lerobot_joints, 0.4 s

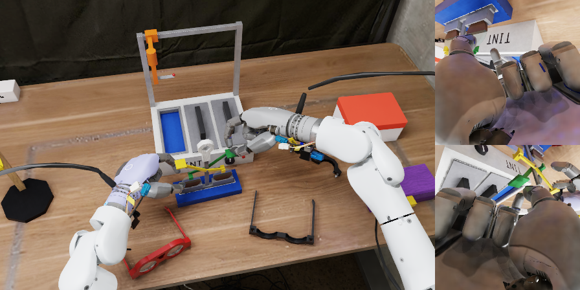R joints -47 -14 -5 -101 -38 11 48, 561 -49 164, -3 57 -82, -100 -6 0, 3, tips -55 -155 224, -54 -164 225, -30 -142 132, -9 -144 128, 10 -152 121. L joints 58 26 15 -101 38 1 -13, 558 73 85, 11 -57 -81, 99 13 4, 28, tips -55 154 215, -55 192 217, -25 158 120, -4 160 116, 15 165 107. Camera 37 98 885, 59 -13 -79, -22 -98 0
{"right_j1.pos": -47.2, "right_j2.pos": -14.3, "right_j3.pos": -4.8, "right_j4.pos": -100.9, "right_j5.pos": -38.4, "right_j6.pos": 11.4, "right_j7.pos": 47.6, "right_grip.pos": 3, "right_thumb_x.pos": -55.3, "right_thumb_y.pos": -154.8, "right_thumb_z.pos": 224.4, "right_index_x.pos": -53.8, "right_index_y.pos": -164.4, "right_index_z.pos": 225.5, "right_middle_x.pos": -30.1, "right_middle_y.pos": -142.0, "right_middle_z.pos": 132.0, "right_ring_x.pos": -9.4, "right_ring_y.pos": -144.5, "right_ring_z.pos": 128.3, "right_little_x.pos": 9.8, "right_little_y.pos": -151.6, "right_little_z.pos": 120.6, "left_j1.pos": 57.8, "left_j2.pos": 26.0, "left_j3.pos": 14.6, "left_j4.pos": -101.4, "left_j5.pos": 37.5, "left_j6.pos": 1.1, "left_j7.pos": -13.1, "left_grip.pos": 29, "left_thumb_x.pos": -55.4, "left_thumb_y.pos": 153.5, "left_thumb_z.pos": 215.1, "left_index_x.pos": -54.5, "left_index_y.pos": 191.7, "left_index_z.pos": 216.6, "left_middle_x.pos": -24.5, "left_middle_y.pos": 157.7, "left_middle_z.pos": 119.7, "left_ring_x.pos": -3.6, "left_ring_y.pos": 159.6, "left_ring_z.pos": 116.0, "left_little_x.pos": 15.4, "left_little_y.pos": 165.4, "left_little_z.pos": 107.4}

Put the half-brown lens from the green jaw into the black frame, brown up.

{"right_j1.pos": -47.2, "right_j2.pos": -14.3, "right_j3.pos": -4.8, "right_j4.pos": -100.9, "right_j5.pos": -38.4, "right_j6.pos": 11.4, "right_j7.pos": 47.6, "right_grip.pos": 3, "right_thumb_x.pos": -55.3, "right_thumb_y.pos": -154.8, "right_thumb_z.pos": 224.4, "right_index_x.pos": -53.8, "right_index_y.pos": -164.4, "right_index_z.pos": 225.5, "right_middle_x.pos": -30.1, "right_middle_y.pos": -142.0, "right_middle_z.pos": 132.0, "right_ring_x.pos": -9.3, "right_ring_y.pos": -144.5, "right_ring_z.pos": 128.3, "right_little_x.pos": 9.8, "right_little_y.pos": -151.6, "right_little_z.pos": 120.6, "left_j1.pos": 56.3, "left_j2.pos": 24.5, "left_j3.pos": 17.0, "left_j4.pos": -97.6, "left_j5.pos": 38.7, "left_j6.pos": 0.0, "left_j7.pos": -11.0, "left_grip.pos": 0, "left_thumb_x.pos": -48.5, "left_thumb_y.pos": 165.9, "left_thumb_z.pos": 209.6, "left_index_x.pos": -49.4, "left_index_y.pos": 178.4, "left_index_z.pos": 212.1, "left_middle_x.pos": -24.5, "left_middle_y.pos": 157.7, "left_middle_z.pos": 119.7, "left_ring_x.pos": -3.6, "left_ring_y.pos": 159.7, "left_ring_z.pos": 116.0, "left_little_x.pos": 15.4, "left_little_y.pos": 165.5, "left_little_z.pos": 107.4}
